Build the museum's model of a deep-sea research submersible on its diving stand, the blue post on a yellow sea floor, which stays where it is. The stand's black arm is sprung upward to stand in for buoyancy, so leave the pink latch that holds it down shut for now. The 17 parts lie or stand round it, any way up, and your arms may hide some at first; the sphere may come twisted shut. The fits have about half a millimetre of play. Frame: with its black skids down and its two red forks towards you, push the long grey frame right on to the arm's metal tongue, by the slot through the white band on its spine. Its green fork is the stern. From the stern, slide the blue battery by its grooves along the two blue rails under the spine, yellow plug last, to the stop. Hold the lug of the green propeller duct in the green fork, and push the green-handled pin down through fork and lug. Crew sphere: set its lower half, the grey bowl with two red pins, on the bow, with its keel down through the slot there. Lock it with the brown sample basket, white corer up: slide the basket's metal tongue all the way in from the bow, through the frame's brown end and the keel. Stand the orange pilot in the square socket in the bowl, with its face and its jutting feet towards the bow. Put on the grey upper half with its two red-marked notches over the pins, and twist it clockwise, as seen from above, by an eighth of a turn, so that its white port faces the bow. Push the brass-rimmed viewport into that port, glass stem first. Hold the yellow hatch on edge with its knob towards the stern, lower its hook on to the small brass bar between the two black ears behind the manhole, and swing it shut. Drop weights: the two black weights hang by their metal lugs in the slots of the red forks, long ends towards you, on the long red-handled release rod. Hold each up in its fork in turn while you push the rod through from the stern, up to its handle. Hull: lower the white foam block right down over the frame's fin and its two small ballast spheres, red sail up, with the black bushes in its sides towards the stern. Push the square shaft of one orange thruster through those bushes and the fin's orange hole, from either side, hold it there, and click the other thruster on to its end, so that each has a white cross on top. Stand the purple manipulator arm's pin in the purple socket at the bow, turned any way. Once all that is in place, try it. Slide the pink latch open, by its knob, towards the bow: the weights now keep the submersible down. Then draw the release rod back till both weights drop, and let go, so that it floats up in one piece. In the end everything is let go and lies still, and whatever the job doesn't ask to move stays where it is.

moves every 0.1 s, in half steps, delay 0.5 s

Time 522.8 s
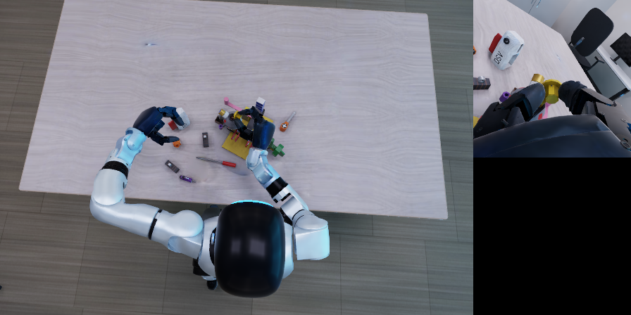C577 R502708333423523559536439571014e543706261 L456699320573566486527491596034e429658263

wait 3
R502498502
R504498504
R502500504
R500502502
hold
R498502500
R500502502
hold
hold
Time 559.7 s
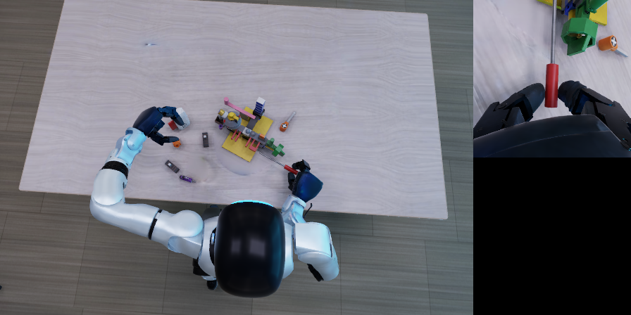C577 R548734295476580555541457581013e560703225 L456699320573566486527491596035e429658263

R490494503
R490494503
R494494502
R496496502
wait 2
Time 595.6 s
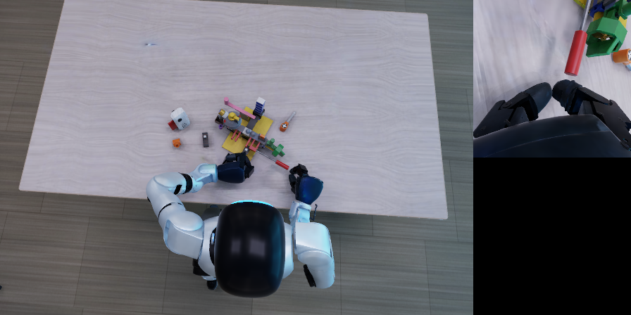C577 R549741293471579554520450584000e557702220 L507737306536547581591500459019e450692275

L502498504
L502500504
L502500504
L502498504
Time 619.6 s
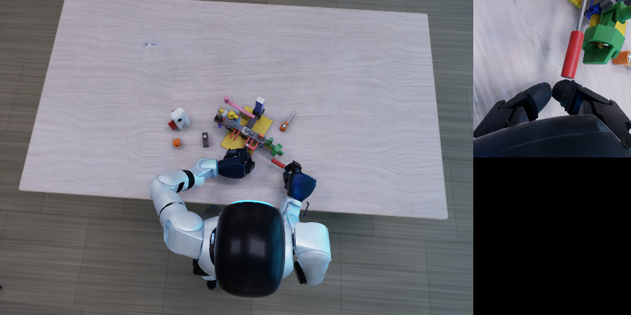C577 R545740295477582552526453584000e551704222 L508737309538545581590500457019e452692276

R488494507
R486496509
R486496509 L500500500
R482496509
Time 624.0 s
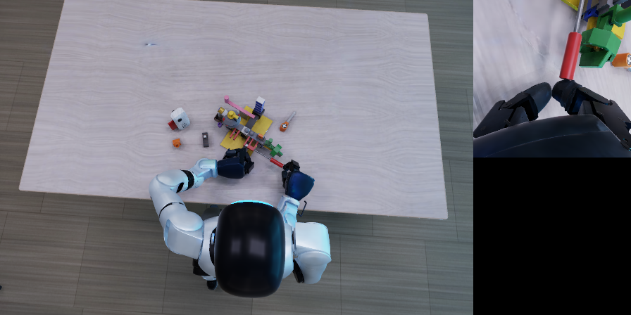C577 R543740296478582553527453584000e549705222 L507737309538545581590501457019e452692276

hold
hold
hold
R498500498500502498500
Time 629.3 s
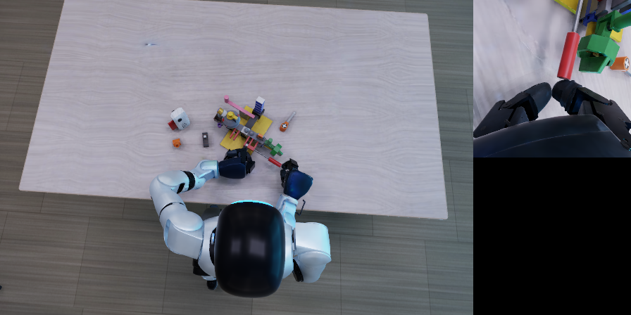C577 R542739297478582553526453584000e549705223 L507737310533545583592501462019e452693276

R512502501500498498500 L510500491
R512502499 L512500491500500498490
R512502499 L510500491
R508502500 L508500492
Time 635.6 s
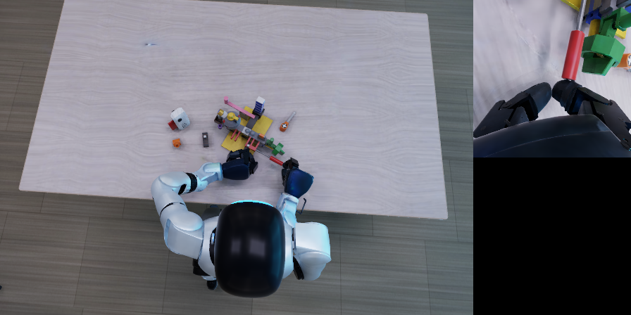C577 R543741298481583552525453585000e549706224 L509737309531545584594501465023e453693275

R496498500 L502498496
L502498496
L502500496
L502500498
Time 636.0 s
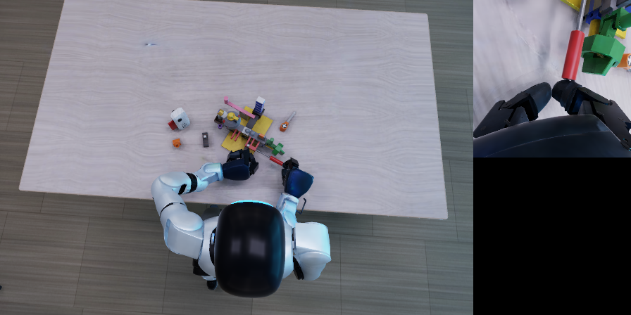C577 R543741298481583552525453585000e549706224 L510737309531546583594501465026e453693275

hold
hold
hold
hold
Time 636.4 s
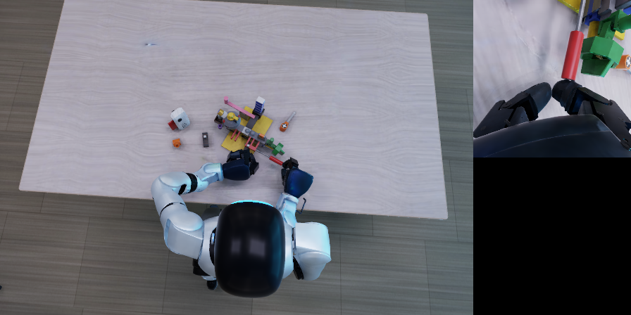C577 R543740298481583552524453585000e549706224 L510737308531546583594501465026e453693275

L502500498
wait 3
R500500500
R498500498
hold
R496500500
hold
R496500500
R494500500
R494498502
R492498502
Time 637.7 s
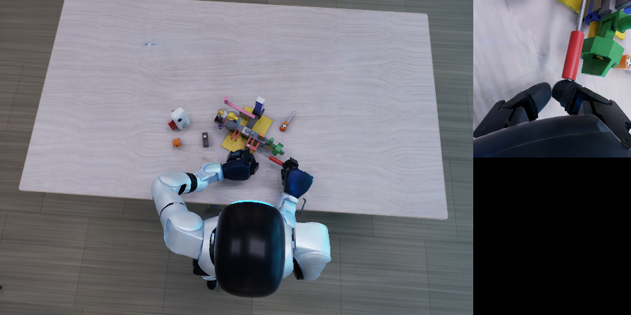C577 R543740298481583552525453585000e549706224 L510737308531546583593501464027e453693275

R492498502
R490496505
R490496505
R488496507
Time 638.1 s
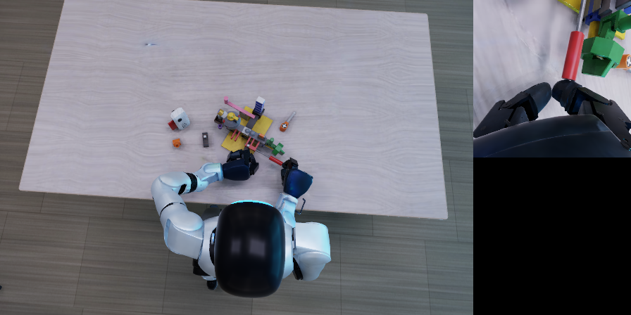C577 R543740298482583552525453585000e548706224 L510737308531546583593501464027e453693275

R484496509
R482496509
R482498509
R486500507500498502500
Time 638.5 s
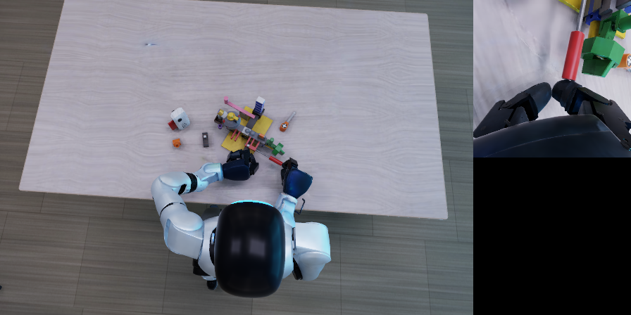C577 R543740298482584552526453585000e548706224 L510737308531546583593501464027e453693275

R484500507
R486500507
R484500509
R484500509
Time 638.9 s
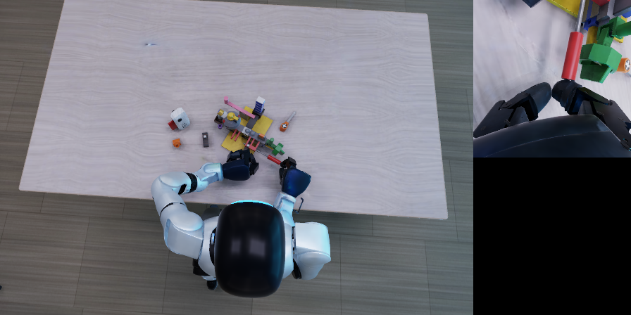C577 R541740298482583552526453585000e547706225 L510737308531546583593501464027e453693275

R486500507
R488500507
R486500507
R486500507
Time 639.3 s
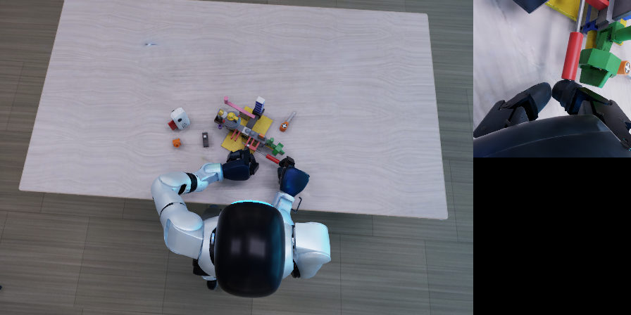C577 R539740299481583552526453585000e546707226 L510737308531546583593501464027e453693275

R500500500500500500500
hold
hold
hold
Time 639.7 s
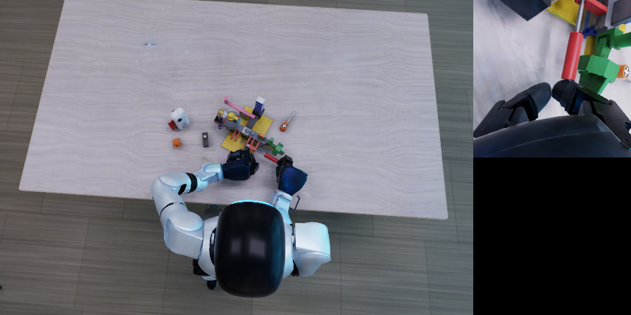C577 R538740300482584552526453584000e545707226 L510737308531546583593501464027e453693275

hold
L498500500
L496500502
L494498500
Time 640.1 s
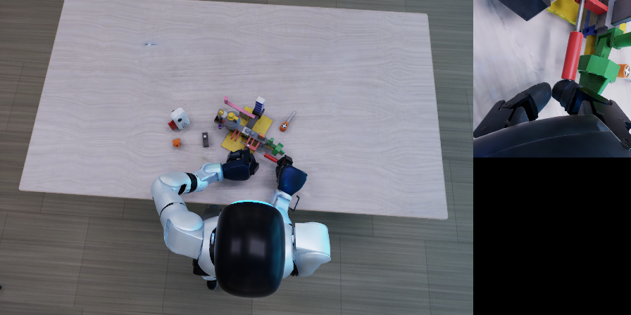C577 R538740300482584552526453584000e545707227 L510737308531546583593501464027e453693275

L490496499
L485492491
L483490487
L487494489
L485496491
L485496491
L483494491
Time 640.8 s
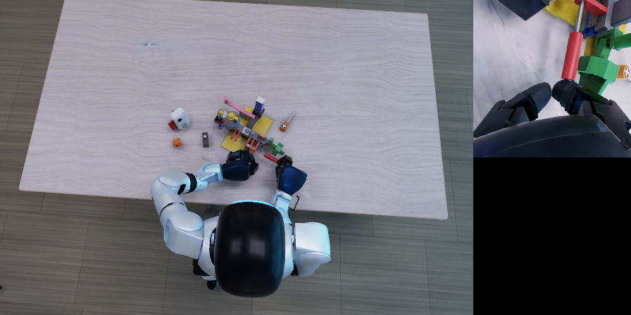C577 R538740300481583552527454584000e545707227 L509737307533546583593500463027e452693275

L483496491
L483496491
L486498493e494490506
L488500497e498490508
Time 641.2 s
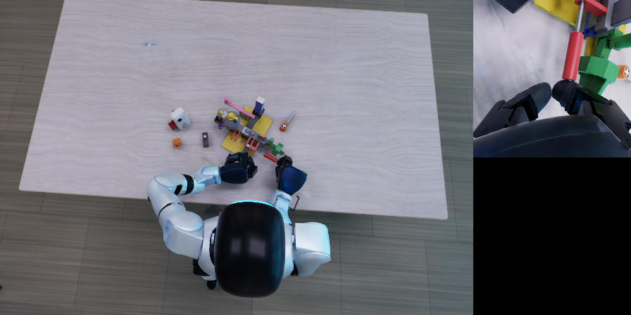C577 R538740300481583552527454584000e545707227 L508735305533545583593500462027e450692275

L490502503
L490504505
L492502506
L492500506
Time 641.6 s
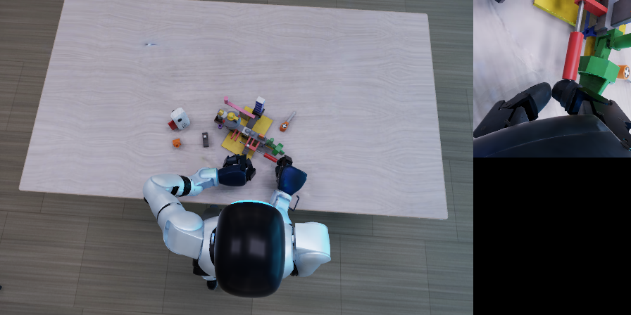C577 R538740300481583552527454584000e545707227 L507734302534545583592500462027e448691275

L492502506
L492500508
L490502509
L490502509
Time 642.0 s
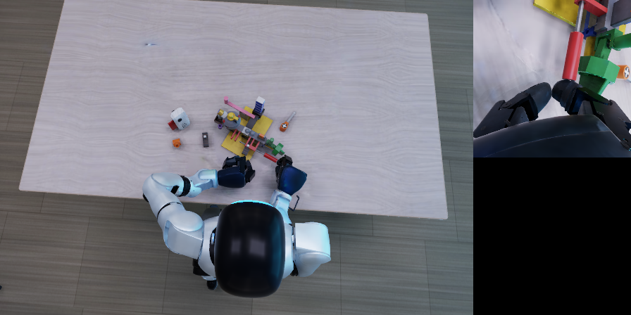C577 R538740300481583552527454584000e545707227 L507734302534545582592500461027e448690275

L490502509
L490502509
L490502509
L490502507
L492502506
L494502504
L494502504
L494502504
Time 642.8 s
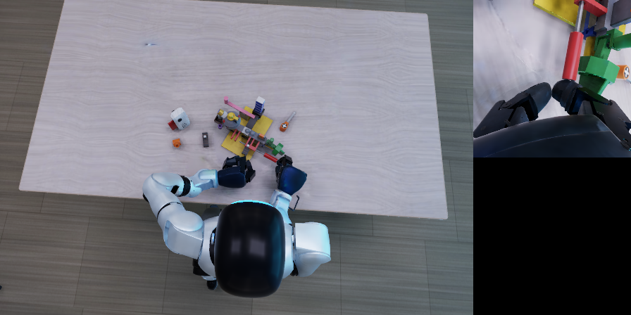C577 R538740300481583552527453584000e545707227 L507734302534545583592500462027e448690276

L494502504
L494502504
L494502504
L496502504
L496500502
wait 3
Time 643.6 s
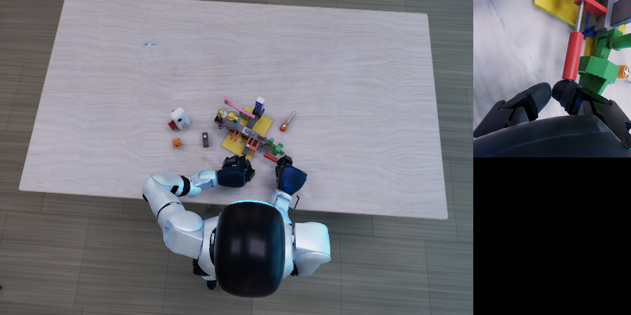C577 R538740300481583552527453584000e545707227 L506734302533545583593500463027e448690276

hold
hold
hold
L492496494498498498500
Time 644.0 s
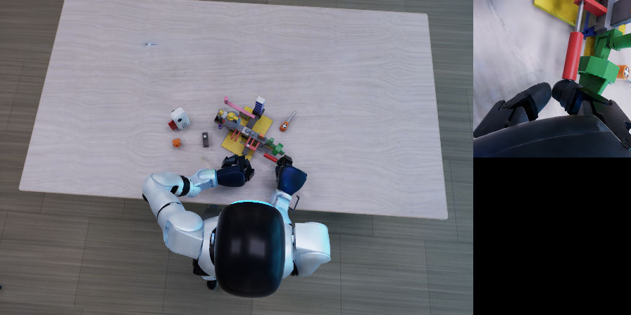C577 R538740300481583552527453584000e545707227 L506734303532545583593501464027e448689275

L483492487496496496500
L479492491487486491500
L484498497481478483500
L484500507475472479500
L481498515477468479500
L481498515475468479500
L481500515475468479500
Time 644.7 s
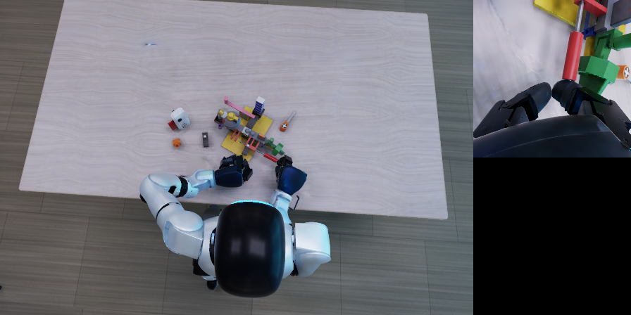C577 R538740300481583552527453584000e545707227 L503733302530547583594499466027e446689274

L479500517475470479500
L479500515475470479500
L479500515475470479506
L481500515475470477506
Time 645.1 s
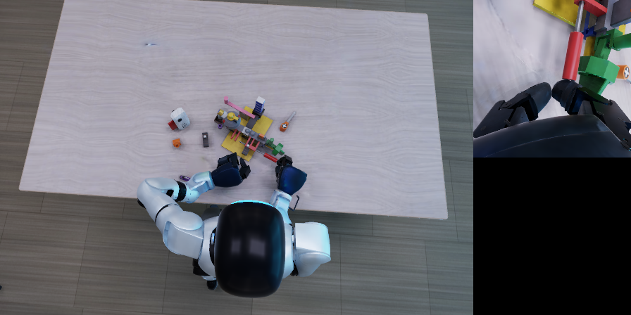C577 R538740300481583552527453584000e545707227 L500733303521556580598484485027e444690272

L481500513475470477511
L481500513475470477510
L481498515477470479514
L481498515477470479512
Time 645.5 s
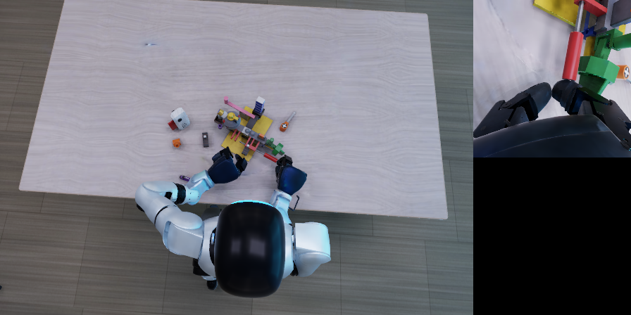C577 R538740300481583552527453584000e545707227 L497733306513566574596472507027e443690270

L479500515475470479515
L479500515475470479513
L479500515475468477515
L481498515475468477513
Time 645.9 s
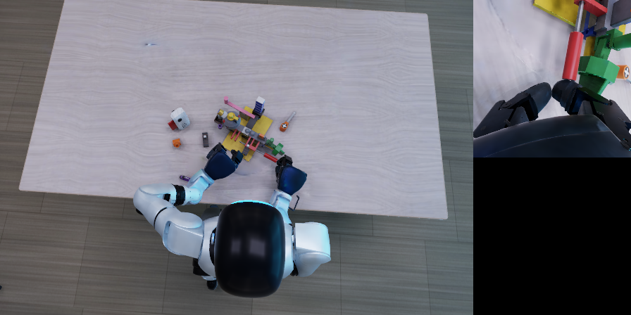C577 R538740300481583552527453584000e545707227 L493733309509575565588464530033e442691268

L479498517475468479515
L479498515475470479513
L479500515475470479515
L479500515477470477513
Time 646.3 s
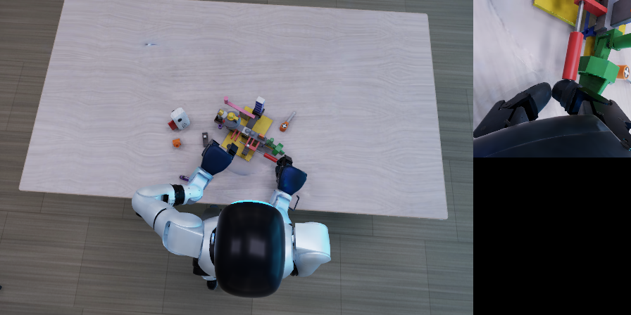C577 R538740300481583552527453584000e545707227 L489733312507583555577460551042e441691267

L479498517477470477515
L481498517477470477513
L481496517477470479512
L479498517477468479509
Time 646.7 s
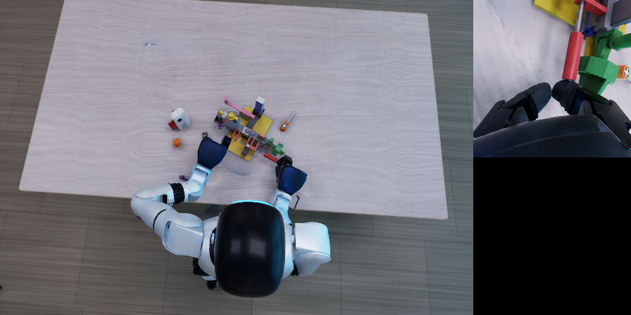C577 R538740300481583552527453584000e545707227 L485733315507590542560462570052e441691266

L481498517477468477507
L481498517477470477506
L477498517477468479505
L475500517475468479505
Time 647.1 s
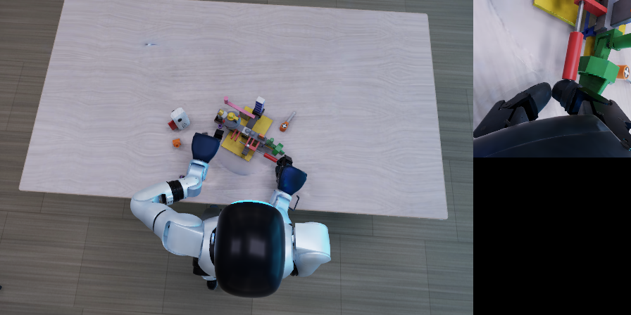C577 R538740300481583552527453584000e545707227 L481734317512595530542468585061e440691265

L477500517477468479505
L475498519477468479505
L479496521477468479505
L479496519479470481505
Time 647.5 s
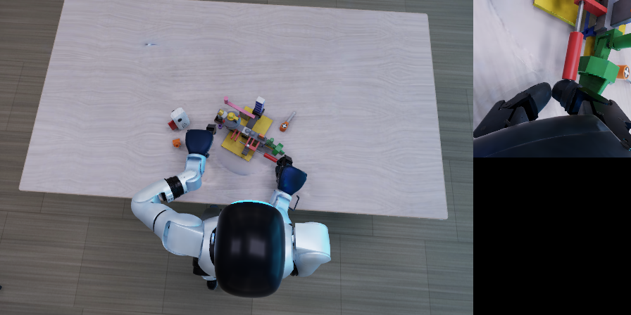C577 R538740300481583552527453584000e545707227 L478734320518597519522478595064e441691266

L487498513485478485500
L491502511491484490500
L495506512496490494500
L497510512498490494500
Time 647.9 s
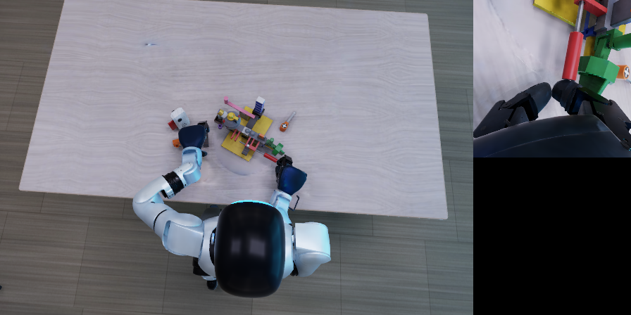C577 R538740300481583552527453584000e545707227 L474734323527596507502492600064e441691266

L495512512498492494500
L499504510500494496500
L496500508
L500496506
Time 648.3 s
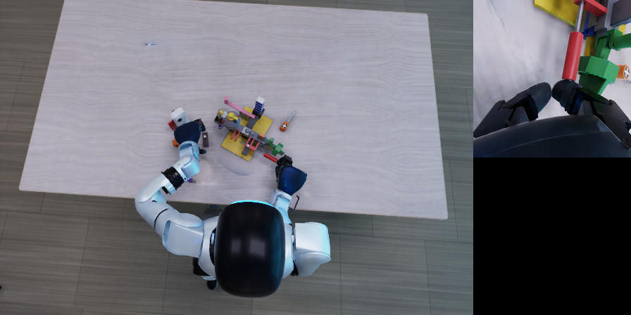C577 R538740300481583552527453584000e545707227 L472736324533594502491500600065e443692268

L500496506
L498494506
L498494506
L498494506
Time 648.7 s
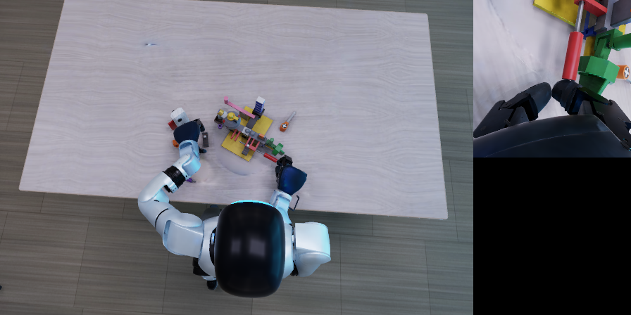C577 R538740300481583552527453584000e545707227 L471738325534594502488503599065e444693268

L498494506
L498496506
L500496506
L500498504
L500498504
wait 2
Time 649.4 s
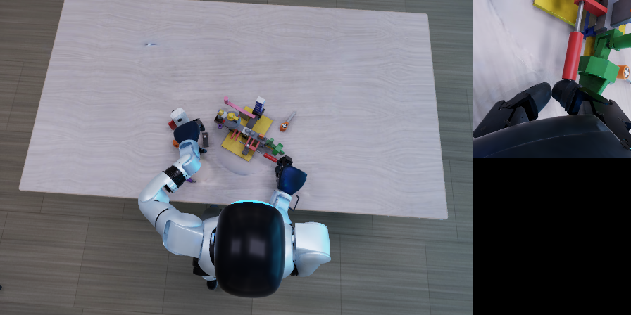C577 R538740300481583552527453584000e545707227 L471737325535594502488502599065e444693268

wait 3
L502508502
L504516502
L506518502
L504518500
L504518500
L504516500
L504516500
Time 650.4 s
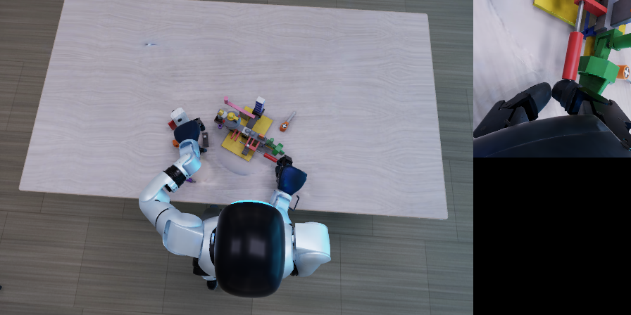C577 R538740300481583552527453584000e545707227 L472738326536593503487502599065e445693268

L504514500
L502510500
L500504500
hold
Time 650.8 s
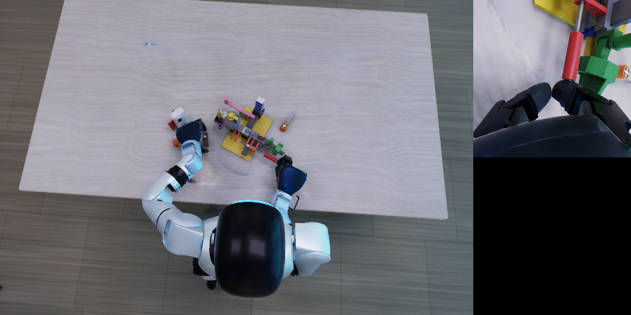C577 R538740300481583552527453584000e545707227 L473741326535593503487502599065e446695268

hold
hold
L500504498
L500504496
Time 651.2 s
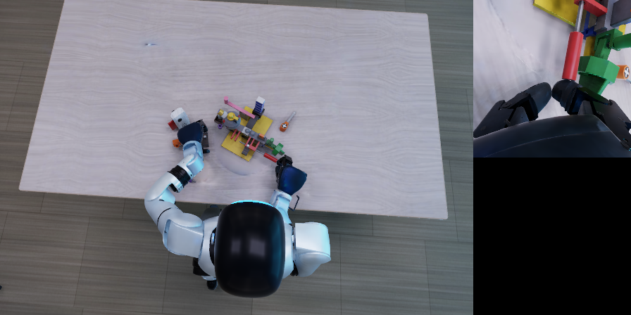C577 R538740300481583552527453584000e545707227 L473743326535594503487502599065e447695269

L500504498498502500460
L500504496498502500460
L500504496498502500460
L500502496498500500460
L498502496498500500460
L498502496498500500460
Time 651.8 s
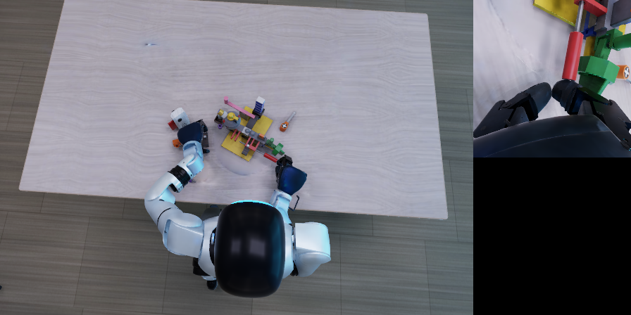C577 R538740300481583552527453584000e545707227 L473743326535594503488501599059e448695269

L500502496
L498502496
L498502496
L500502496
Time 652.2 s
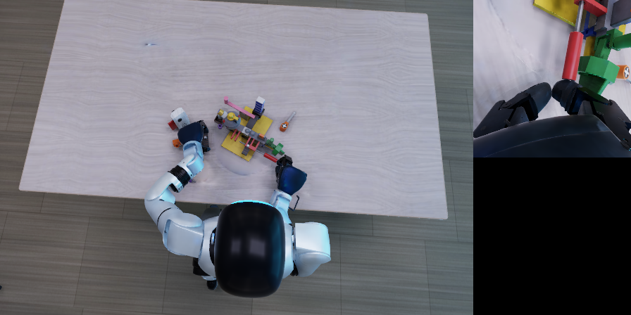C577 R538740300481583552527453584000e545707227 L474743326535594503488502599050e447695269

L498502496
L498502496
L500502496
L500502496
L498502496
L498502496
L498502498
L498502496
L498502496
L498502496
L500502498
L498502496
L498502498
hold
L500502498
L498502498
L498502498
L500502498
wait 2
L498502498
L498486498
L498468498
L505456482502496498490
L514452465504492496490
L517470449504490496490
L511484447504490498490
L507496452502492500490
L512496461
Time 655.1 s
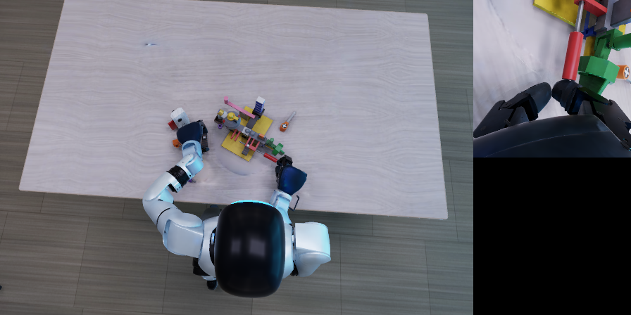C577 R538740300481583552527453584000e545707227 L473739325534594502488502599050e446695267

L508496471
L505502480
L503508486502498500490
L503512490
